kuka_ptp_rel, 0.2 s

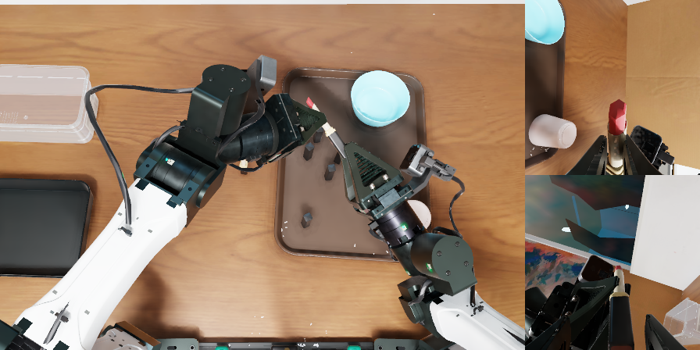R joints 27 65 9 74 -10 83, 281 -80 288, 76 57 30, 35 3 -94, 45. L joints -31 81 66 -13 33 -64, 325 -36 299, 39 -83 -40, -1 -44 90, 9. Camera 26 42 908, 34 0 -94, 0 -100 0

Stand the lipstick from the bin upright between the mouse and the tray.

R: PTP_REL {A1 0.48, A2 0.01, A3 -0.07, A4 0.23, A5 0.95, A6 -19.12}
R: GRIP(45.1)
L: PTP_REL {A1 3.25, A2 0.86, A3 1.59, A4 -2.35, A5 1.95, A6 4.50}
L: GRIP(1.6)
